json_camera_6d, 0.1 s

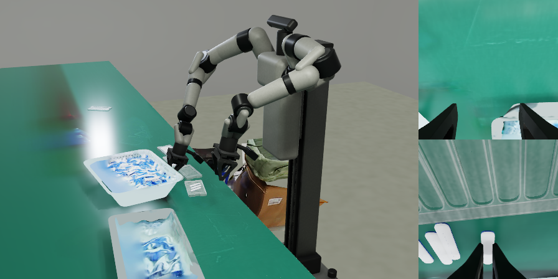R -154 138 2028, -33 92 21, 31 32 -90, 7. L 36 117 1659, -25 93 26, 26 32 -91, 47. Camera 839, 0 -94 -34
{"right": {"position": [-0.154, 0.138, 2.028], "rotation": [0.893, 0.229, 0.387, 0.306, 0.319, -0.897], "gripper": 0.007}, "left": {"position": [0.036, 0.117, 1.659], "rotation": [0.934, 0.157, 0.320, 0.258, 0.319, -0.912], "gripper": 0.047}}

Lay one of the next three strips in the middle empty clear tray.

{"right": {"position": [-0.146, 0.119, 2.025], "rotation": [0.906, 0.245, 0.345, 0.259, 0.324, -0.910], "gripper": 0.002}, "left": {"position": [0.037, 0.117, 1.656], "rotation": [0.933, 0.156, 0.324, 0.264, 0.317, -0.911], "gripper": 0.048}}
